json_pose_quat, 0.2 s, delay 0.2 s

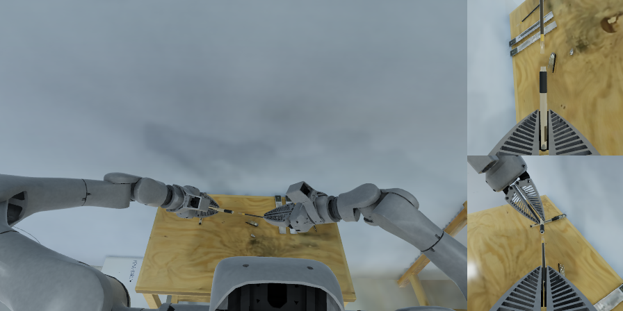R 452 -60 155, 33 64 -69, 90 -45 1, 3. L 524 118 88, 38 -54 -75, -83 16 -54, 9. Camera -91 42 946, 72 2 -69, 4 -100 2
{"right": {"position": [0.452, -0.060, 0.155], "rotation": [0.202, -0.781, -0.487, -0.335], "gripper": 0.003}, "left": {"position": [0.524, 0.118, 0.088], "rotation": [0.000, 0.541, -0.763, 0.353], "gripper": 0.009}}

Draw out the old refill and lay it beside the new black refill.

{"right": {"position": [0.446, -0.060, 0.155], "rotation": [0.206, -0.781, -0.487, -0.332], "gripper": 0.000}, "left": {"rotation": [0.000, 0.541, -0.764, 0.353], "gripper": 0.006}}
